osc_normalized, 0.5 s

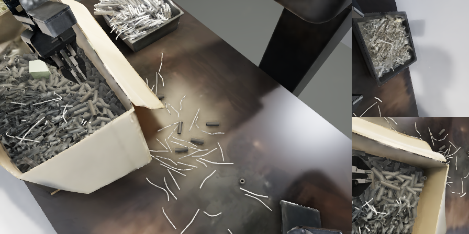R 385 -223 140, -4 41 -91, 99 12 1, 9. L 359 335 142, 79 -22 -58, -28 -96 -2, 107. Camera 458 180 620, -31 -34 -89, -75 67 0

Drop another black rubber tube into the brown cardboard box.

[-0.041, 0.009, 0.183, 0.003, 0.013, -0.008, 0.17, 0.000, 0.000, 0.000, 0.000, 0.000, 0.000, -1.00]
